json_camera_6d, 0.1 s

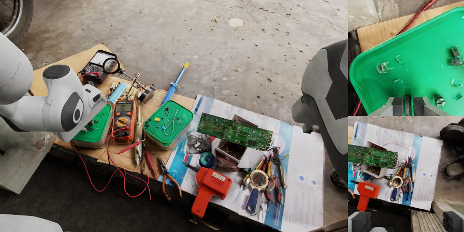R 344 35 539, -3 55 83, 98 17 -8, 78. L -310 36 882, 0 55 84, 56 -69 45, 11. Camera 840, 0 -55 -83
{"right": {"position": [0.344, 0.035, 0.539], "rotation": [0.181, -0.816, 0.549, 0.983, 0.165, -0.078], "gripper": 0.078}, "left": {"position": [-0.310, 0.036, 0.882], "rotation": [-0.830, -0.466, 0.307, 0.558, -0.695, 0.453], "gripper": 0.011}}

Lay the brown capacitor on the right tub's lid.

{"right": {"position": [0.344, 0.035, 0.539], "rotation": [0.180, -0.816, 0.549, 0.983, 0.164, -0.078], "gripper": 0.078}, "left": {"position": [-0.284, 0.014, 0.864], "rotation": [-0.826, -0.468, 0.315, 0.564, -0.680, 0.469], "gripper": 0.027}}
